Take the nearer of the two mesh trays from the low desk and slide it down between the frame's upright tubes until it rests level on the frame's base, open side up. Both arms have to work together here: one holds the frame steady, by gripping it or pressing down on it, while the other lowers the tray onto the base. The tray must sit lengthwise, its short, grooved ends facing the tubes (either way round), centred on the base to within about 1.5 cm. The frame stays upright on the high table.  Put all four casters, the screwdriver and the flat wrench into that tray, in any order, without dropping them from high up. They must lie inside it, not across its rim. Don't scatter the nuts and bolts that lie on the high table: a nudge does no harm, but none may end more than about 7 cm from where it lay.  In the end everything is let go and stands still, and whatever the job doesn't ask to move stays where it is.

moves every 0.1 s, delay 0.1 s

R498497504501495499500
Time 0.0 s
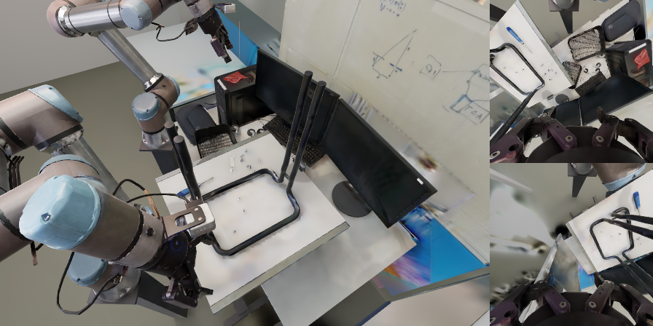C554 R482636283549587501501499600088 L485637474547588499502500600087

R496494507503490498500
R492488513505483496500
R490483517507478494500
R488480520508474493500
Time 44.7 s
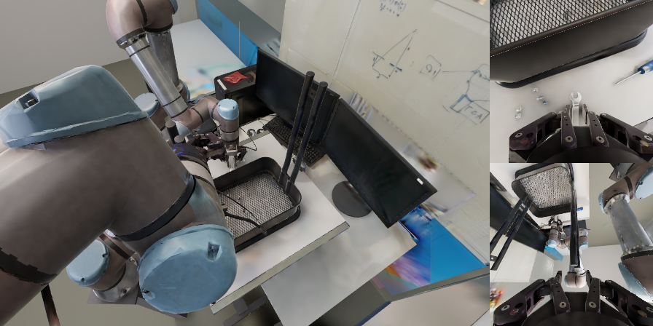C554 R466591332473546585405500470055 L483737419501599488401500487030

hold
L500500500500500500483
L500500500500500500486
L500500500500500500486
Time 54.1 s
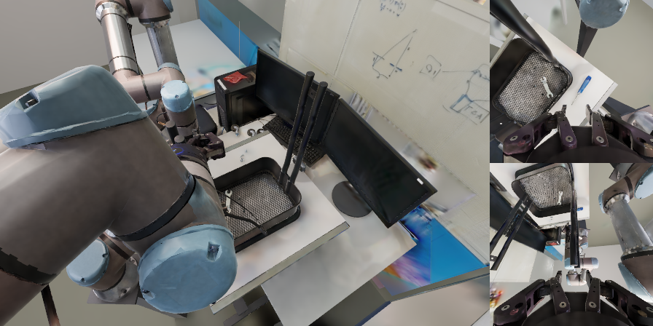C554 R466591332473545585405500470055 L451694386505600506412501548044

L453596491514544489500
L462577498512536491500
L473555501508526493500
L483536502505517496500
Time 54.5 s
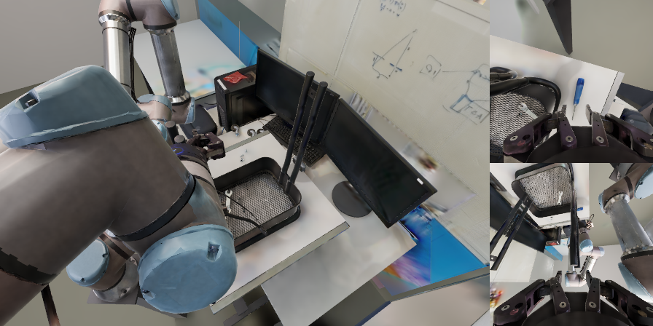C554 R466591332473545585405500470055 L441716383516598514434501575044

L491520502503509497500
L496510501502504499500
L499506501
L500503501
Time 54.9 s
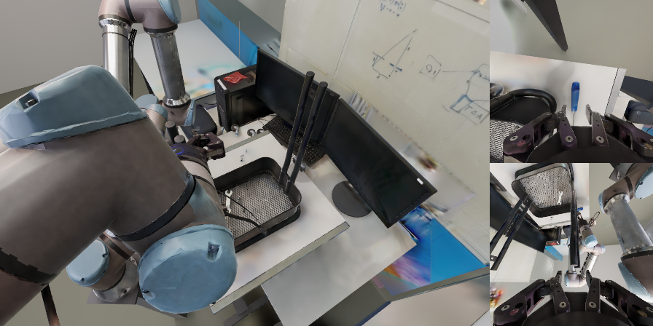C554 R466591332473545585405500470055 L438720384519597515440500580044

L500502501
hold
hold
hold
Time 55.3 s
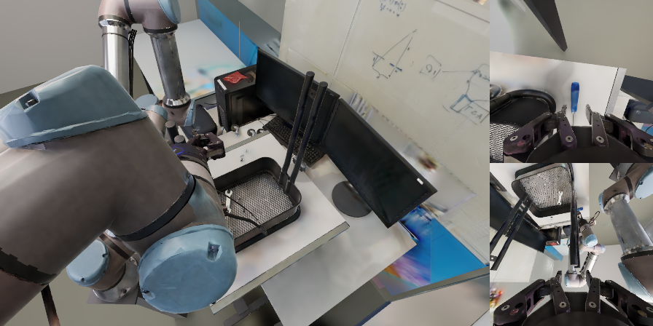C554 R466591332473545585405500470055 L438721384520597515440500580044

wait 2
L501509499499501500500
L502530500
L503550503499503500500
L504555505
L503544505
L502529504
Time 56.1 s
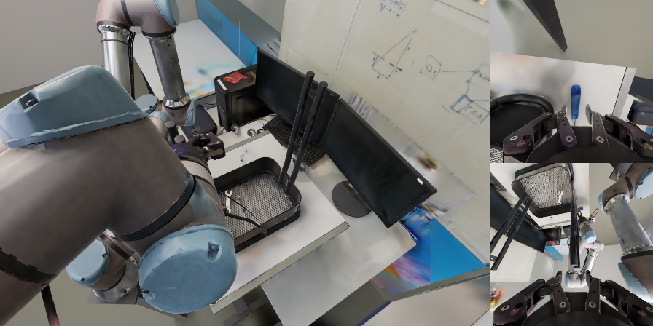C554 R466591332473545585405500470055 L439732384520597514441500581044

L501516503
L501508501
L501504501
hold
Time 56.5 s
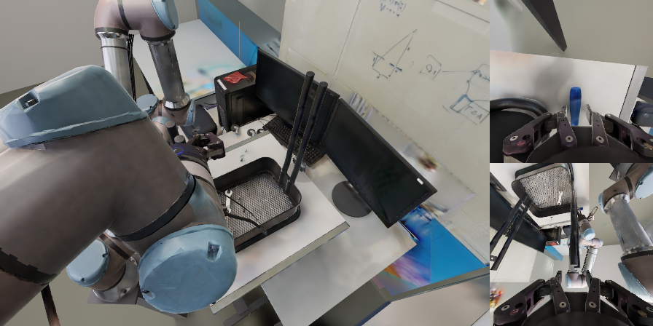C554 R466591332473545585405500470055 L439736385520597514442500581044

hold
hold
hold
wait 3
L500498499
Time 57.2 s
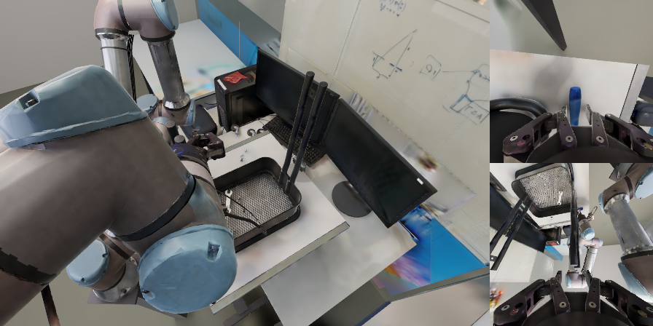C554 R466591332473545585405500470055 L439736385520597514442500582044

hold
hold
hold
hold
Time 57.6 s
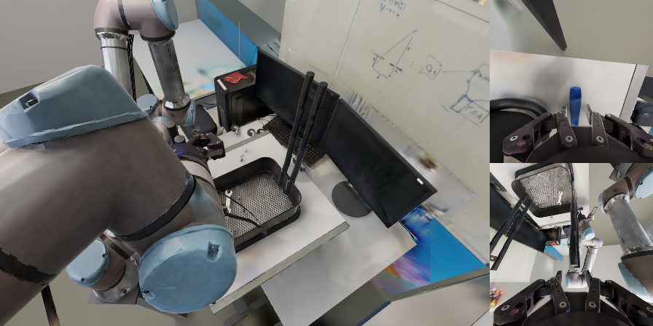C554 R466591332473545585405500470055 L439736385520597514442500582044

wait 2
L499501500501500500460
L499501500501500500460
L499501500501500500460
hold
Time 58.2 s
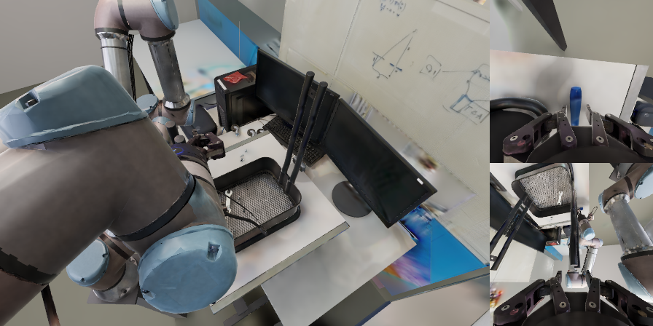C554 R466591332473545585405500470055 L439736385520597514442500581030

L500500500500500500470
L500500500500500500476
L500500500500500500476
L500500500500500500476
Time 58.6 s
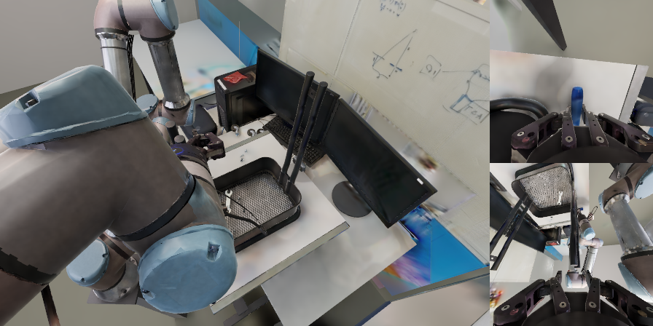C554 R466591332473545585405500470055 L439736385520597514442500581024

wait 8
L498486499
L497471499
L494456502500506500490
L491445505499511500490
L490447511499518500490
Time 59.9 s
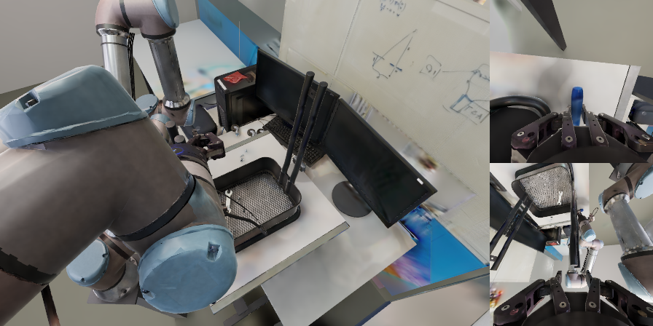C554 R466591332473545585405500470055 L438729385520597514444499583024

L490451516499524500490
L496458515500528500490
L503463513500530499490
L513468508500532499490
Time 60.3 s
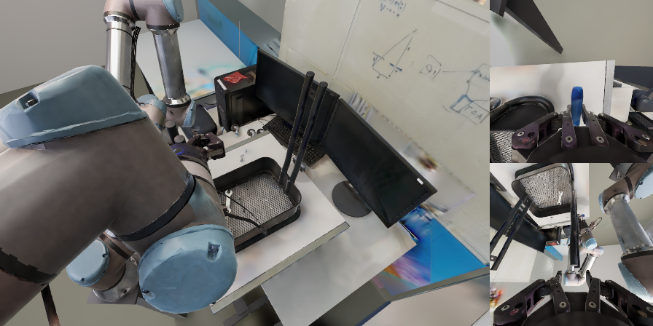C554 R466591332473545585405500470055 L436717388522597510461500592024

L522470503500532499490
L529472498500533500490
L534472495500533500490
L537472493500533500490
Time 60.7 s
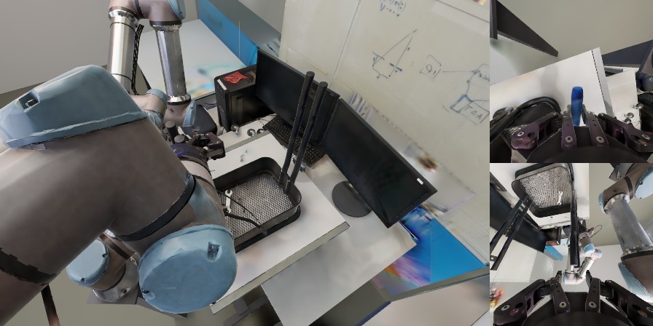C554 R466591332473545585405500470055 L442710389524597503488500599024

L538472492500533499490
L539472492500532499490
L539472492499532499490
L538472492499532500490
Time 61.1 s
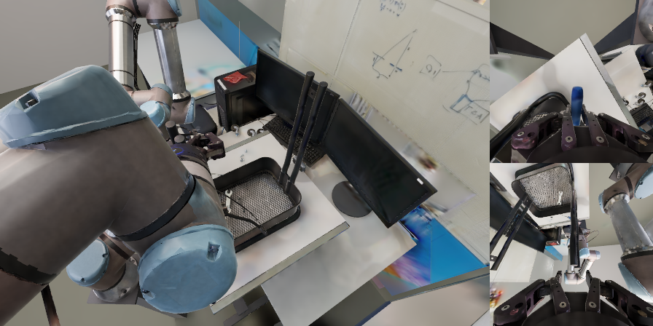C554 R466591332473545585405500470055 L451704387525597497515499599024

L538472492499533500490
L538472491500533500490
L539472491500533499490
L539473491500533499490
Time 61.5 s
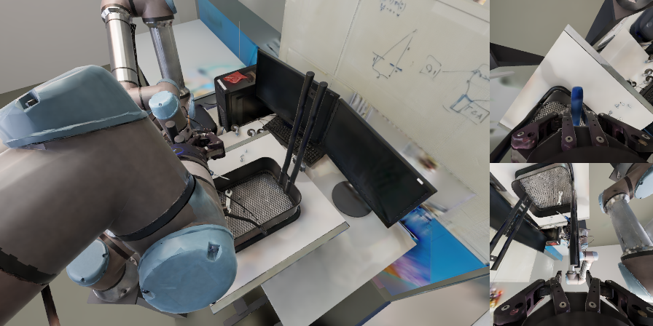C554 R466591332473545585405500470055 L460697385523597490541500591024

L539473492500533499490
L538473492500533500490
L538473492499532500490
L538473492499532500490
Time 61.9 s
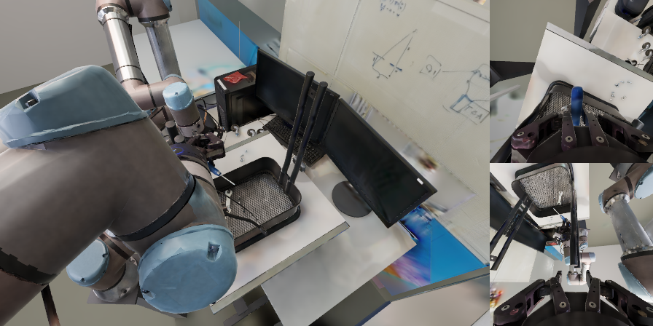C554 R466591332473545585405500470055 L469691383519597485564499577024

L538473492499532500490
L534475493499529499490
L530478494500525499490
L521485496500518499490
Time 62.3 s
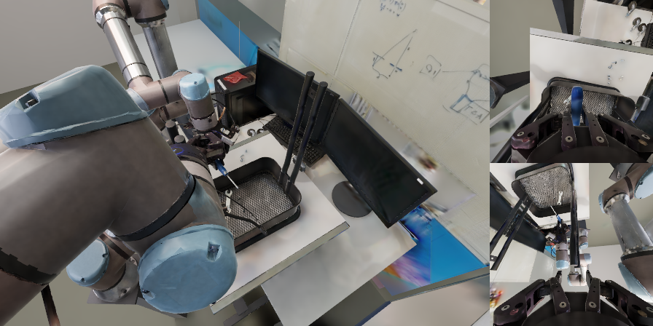C554 R466591332473545585405500470055 L477685381515597479582500558024

L514490498500511500490
L508494499500506500490
L504497500500503500490
L502498500
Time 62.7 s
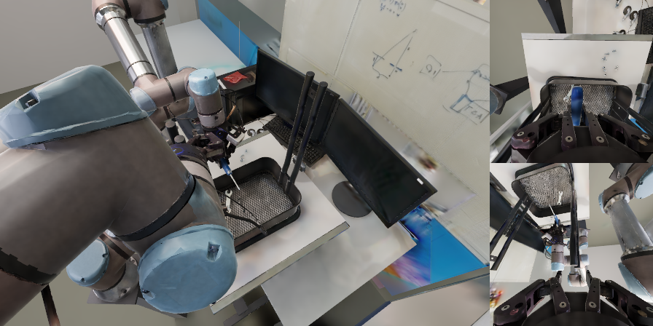C554 R466591332473545585405500470055 L480683381513597478587500550024

hold
hold
hold
hold
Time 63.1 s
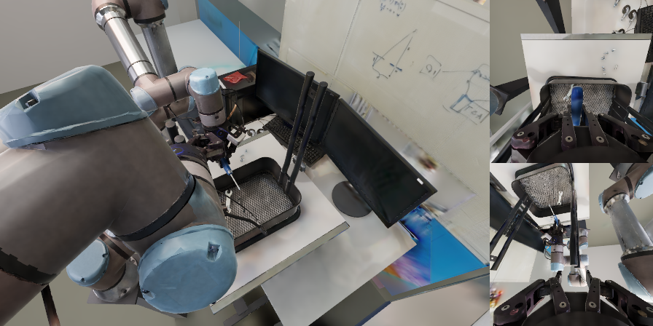C554 R466591332473545585405500470055 L481682381513597478587499549024

hold
L501506496
L502522486
L502545473
L501571460
L498592453
